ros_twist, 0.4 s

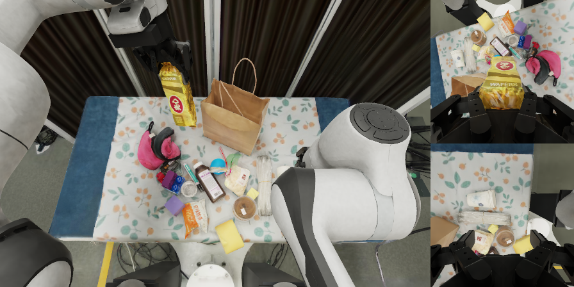R 324 -246 294, -3 -2 -100, -100 -4 3, 85. L 561 75 422, -26 -19 -95, 16 96 -24, 49. Camera 195 -40 882, 39 2 -92, 1 -100 -2

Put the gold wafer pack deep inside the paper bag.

right_twist: {linear: {x: 0.000, y: 0.000, z: 0.000}, angular: {x: 0.00, y: 0.00, z: 0.00}}
right_gripper: {position: 0.085}
left_twist: {linear: {x: 0.037, y: -0.115, z: -0.003}, angular: {x: 0.04, y: -0.26, z: -0.18}}
left_gripper: {position: 0.049}
